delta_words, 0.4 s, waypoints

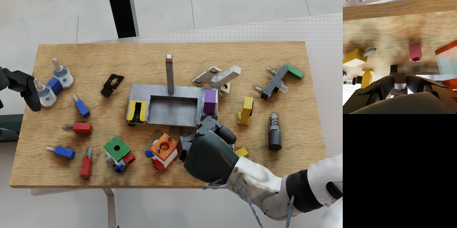R 47 675 299, 6 69 72, -99 -2 11, 14, tips -25 68 122, -23 90 120, -53 37 50. L -256 555 281, 58 73 -34, 38 13 92, 51, tips 22 50 121, 24 109 118, 49 35 46. Camera 803, -3 89 46, 100 3 0

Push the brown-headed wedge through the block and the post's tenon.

R left 1 up 3 away 2 tipaway 1 tipleft 1 close 14i500500500 L right 0 open 5t500500500i500499500
